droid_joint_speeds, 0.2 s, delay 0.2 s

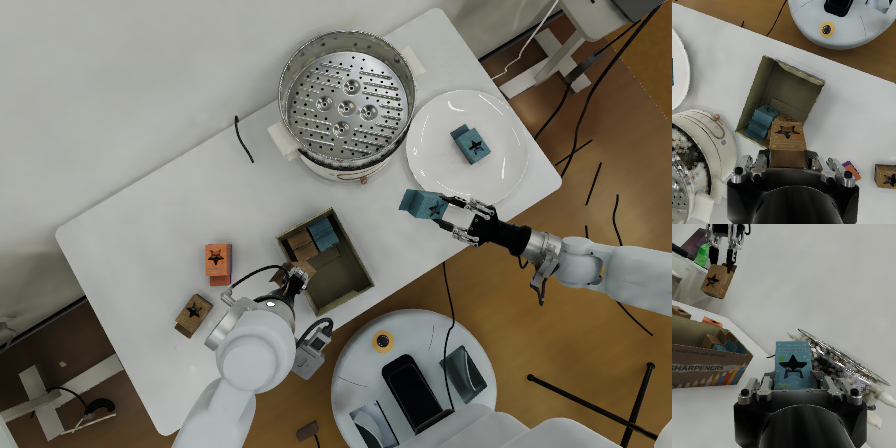R joints -72 20 -13 102 10 33 23, 425 -219 184, 81 58 -8, 53 -68 51, 46. L joints -1 -41 32 -114 22 -11 86, 452 119 254, 24 -20 -95, -30 91 -27, 45. Camera 406 39 1059, 11 -6 -99, -52 -86 -1

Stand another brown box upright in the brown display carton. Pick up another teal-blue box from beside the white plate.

[0.09, 0.20, 0.09, 0.07, 0.00, -0.26, -0.17, 0.53, -0.01, -0.19, 0.44, -0.04, 0.56, -0.07, 0.01, 0.54]
